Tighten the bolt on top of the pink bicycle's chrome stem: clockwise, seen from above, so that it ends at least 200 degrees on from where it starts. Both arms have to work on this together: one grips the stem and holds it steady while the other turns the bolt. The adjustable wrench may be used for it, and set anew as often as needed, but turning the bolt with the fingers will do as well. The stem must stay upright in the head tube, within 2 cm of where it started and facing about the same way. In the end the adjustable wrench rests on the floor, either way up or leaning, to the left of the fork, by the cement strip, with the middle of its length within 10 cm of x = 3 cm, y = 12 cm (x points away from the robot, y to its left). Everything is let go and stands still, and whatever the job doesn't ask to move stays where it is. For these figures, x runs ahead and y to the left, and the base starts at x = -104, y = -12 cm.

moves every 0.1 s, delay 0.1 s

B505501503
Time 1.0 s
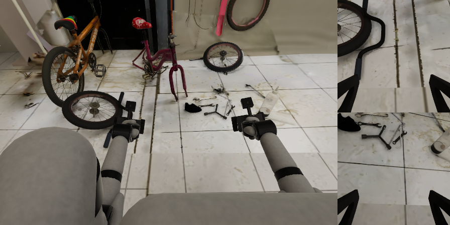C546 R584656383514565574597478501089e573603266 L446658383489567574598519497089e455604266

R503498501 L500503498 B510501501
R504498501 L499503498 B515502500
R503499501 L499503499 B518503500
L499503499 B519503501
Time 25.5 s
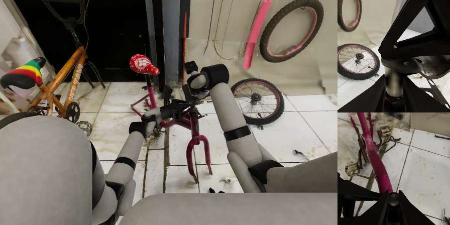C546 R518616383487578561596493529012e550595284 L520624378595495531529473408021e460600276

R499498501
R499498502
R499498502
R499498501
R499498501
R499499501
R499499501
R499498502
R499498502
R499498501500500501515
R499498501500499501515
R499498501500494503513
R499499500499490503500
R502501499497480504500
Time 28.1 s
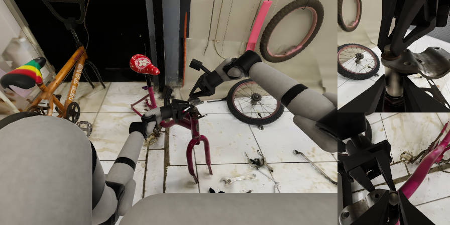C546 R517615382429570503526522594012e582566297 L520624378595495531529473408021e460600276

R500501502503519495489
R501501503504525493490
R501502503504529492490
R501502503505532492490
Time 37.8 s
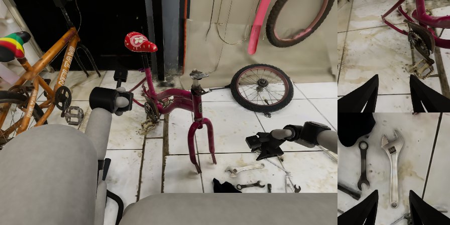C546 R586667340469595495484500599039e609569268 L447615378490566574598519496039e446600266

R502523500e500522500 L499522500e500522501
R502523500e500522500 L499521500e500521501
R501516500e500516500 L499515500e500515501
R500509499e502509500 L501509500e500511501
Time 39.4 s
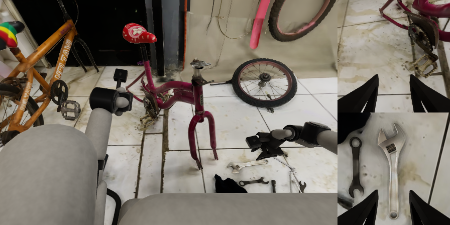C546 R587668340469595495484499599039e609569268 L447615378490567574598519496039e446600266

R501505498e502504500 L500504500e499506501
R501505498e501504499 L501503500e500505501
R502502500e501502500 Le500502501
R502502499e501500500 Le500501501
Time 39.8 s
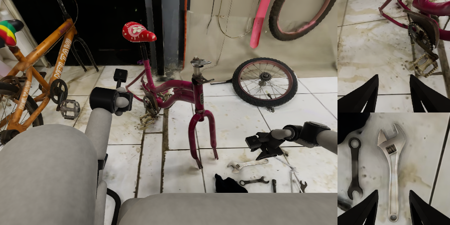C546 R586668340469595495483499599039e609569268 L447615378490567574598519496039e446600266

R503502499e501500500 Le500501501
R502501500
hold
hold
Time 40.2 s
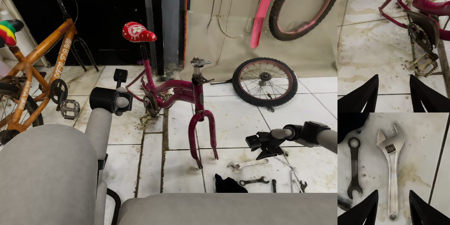C546 R586667341469595495484499599039e609569268 L447615378490567574598519496039e446600266

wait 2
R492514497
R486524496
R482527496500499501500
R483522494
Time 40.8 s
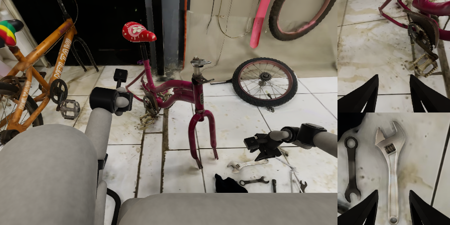C546 R586670341470595496484500599039e608571269 L447615378490567574598519496039e446600266

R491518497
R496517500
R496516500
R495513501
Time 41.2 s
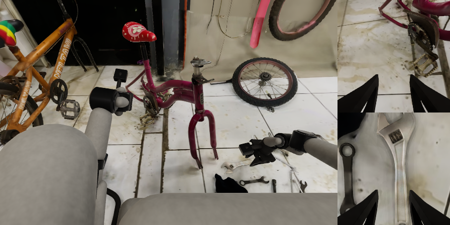C546 R583679339470595494484501599039e604576270 L447615378490567574598519496039e446600266

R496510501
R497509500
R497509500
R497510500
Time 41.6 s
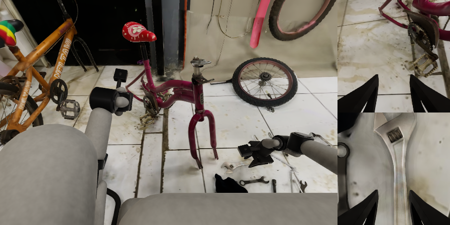C546 R582682339469595494484501599039e601579271 L447615378490567574598519496039e446600266

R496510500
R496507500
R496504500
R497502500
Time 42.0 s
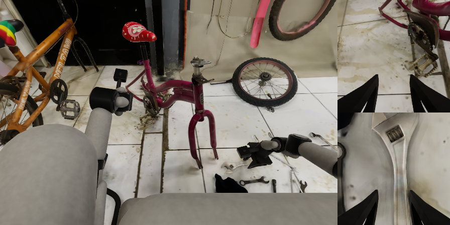C546 R582684339469595494484501599039e600580272 L447615378490567574598519496039e446600266

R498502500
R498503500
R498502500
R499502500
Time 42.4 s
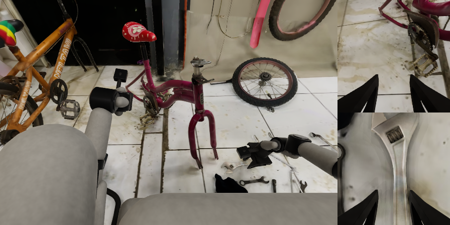C546 R582684339469595495484500599039e599580272 L447615378490567574598519496039e446600266

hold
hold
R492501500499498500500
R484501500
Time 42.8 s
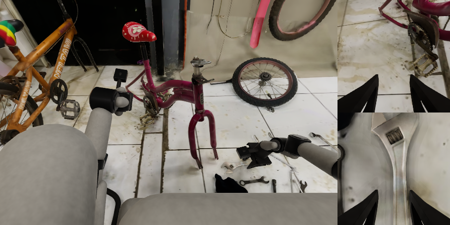C546 R581685339469595495483500599039e599581272 L447615378490567574598519496039e446600266

R479500501500497500500
R478501500500497500500
R489503501500498499495
R497505500499499499495
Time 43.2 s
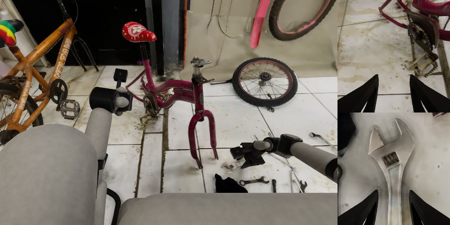C546 R574685339469595494479499598038e598581272 L447615378490567574598519496039e446600266

R501503500499500499463
R501502499499500500466
R501501500500500500481
R500500500500500500485
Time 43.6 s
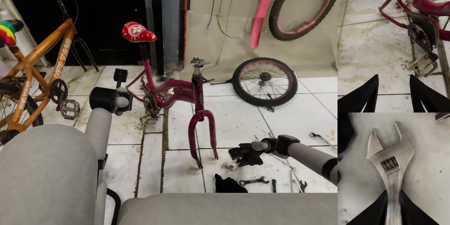C546 R573686339469595493479500598016e597582272 L447615378490567574598519496039e446600266

R501500500499500500485
R501500500499500499485
R500493500
R501487499
R502471494
R505460488
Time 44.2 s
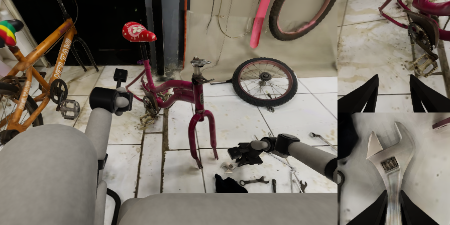C546 R572682338469595493479500598016e600580271 L447615378490567574598519496039e446600266

R507473492
R509492497
R504501499
hold
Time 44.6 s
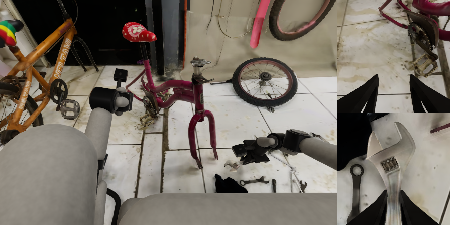C546 R574674336470595493479500598016e606573268 L447615378490567574598519496039e446600266

hold
R485488483
R469475468
R456473464
R458477470
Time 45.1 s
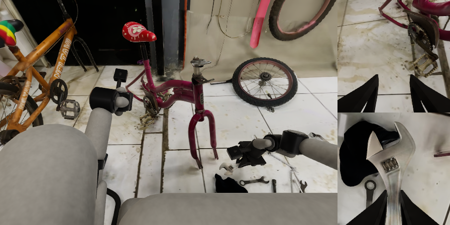C546 R564667328469595492478501598016e610569265 L447615378490567574598519496039e446600266

R451484480501503500490
R442489489501505501490
R436494500502506501490
R430495505503506502490
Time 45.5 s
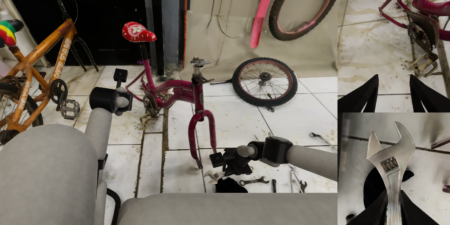C546 R545662319471595492484504599016e609570264 L447615378490567574598519496039e446600266

R430497507502506502490
R430498508502505502490
R432502513502507502490
R433505515501510501490
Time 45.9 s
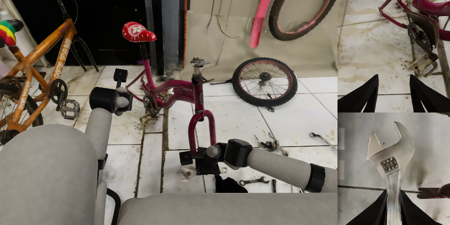C546 R519663320470595496494502600016e595583270 L447615378490567574598519496039e446600266

R433509519501514501490
R433511521502517502490
R438515520501518502490
R444516521501519502490
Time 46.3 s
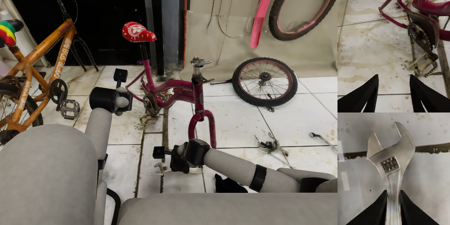C546 R498667326471596501511502599016e574594275 L447615378490567574598519496039e446600266

R454523519502514502490
R459530516502509502490
R473526508501503502490
R487518502
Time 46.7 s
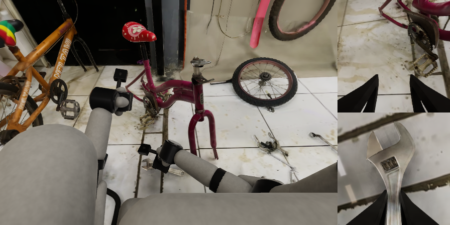C546 R480680334471595508532502595016e549600275 L447615378490567574598519496039e446600266

R494511504
R497508506
R496503505
R497499505
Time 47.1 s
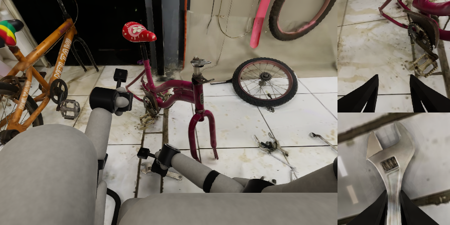C546 R479686333471595507532503595016e545600275 L447615378490567574598519496039e446600266

R498499504
R498499503
R498499503
R498499503
R498499503
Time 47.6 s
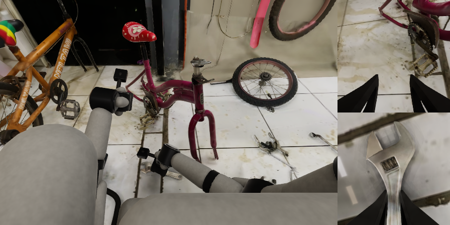C546 R479686334471595508532502595016e545600275 L447615378490567574598519496039e446600266

R498499502
hold
hold
R500500501500500500525
R500500501500500500525
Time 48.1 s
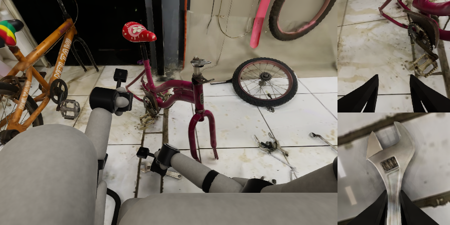C546 R478685334470595508532501595018e544600275 L447615378490567574598519496039e446600266

R500498500500500500521
R501497499
R505484497
R509473494
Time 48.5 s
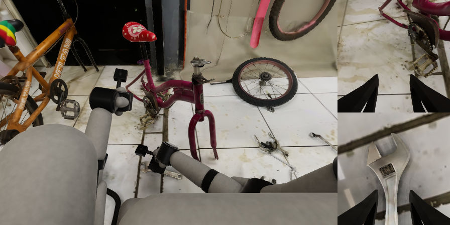C546 R477682336469594510532500595040e545600275 L447615378490567574598519496039e446600266

R511467495
R513468495
R513469494
R512469493
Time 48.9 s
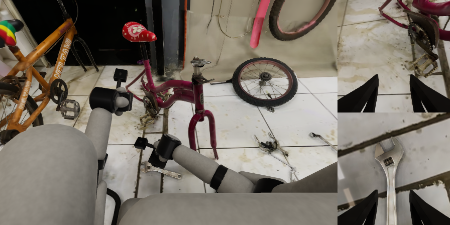C546 R479667335469594511532499595040e552599276 L447615378490567574598519496039e446600266

R509484495
R506499495
R505507493497500498500
R505507492497500498500
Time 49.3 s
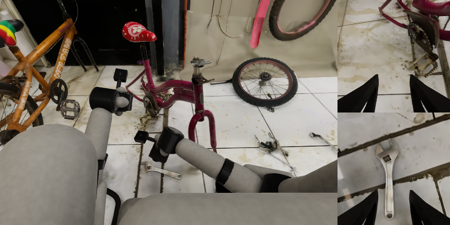C546 R480658336469594513532498595040e556597278 L447615378490567574598519496039e446600266

R504507493497500499500
R503506494
R503505496
R502503497
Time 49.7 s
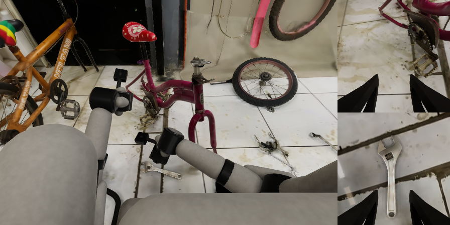C546 R481659335470595511532499595040e556597277 L447615378490567574598519496039e446600266

R501502498
hold
hold
hold
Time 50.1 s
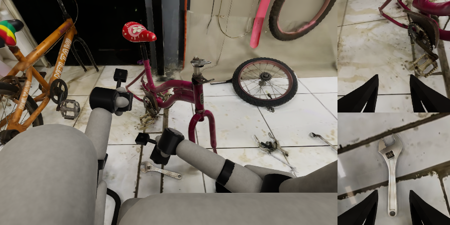C546 R481660334470595510532500595040e556597277 L447615378490567574598519496039e446600266

hold
hold
hold
hold
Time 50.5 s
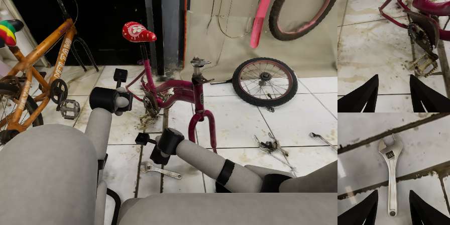C546 R481660334470595510532500595040e556597277 L447615378490567574598519496039e446600266

hold
hold
hold
hold
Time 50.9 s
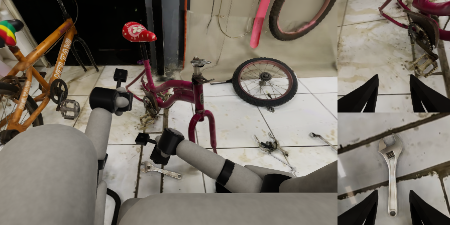C546 R481660334470595510532500595040e556597277 L447615378490567574598519496039e446600266

hold
hold
hold
hold
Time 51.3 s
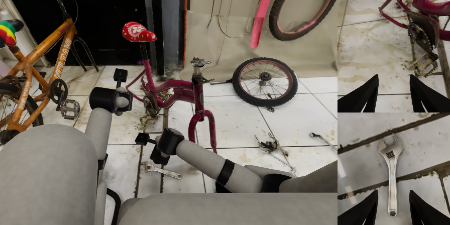C546 R481660334470595510532500595040e556597277 L447615378490567574598519496039e446600266

done
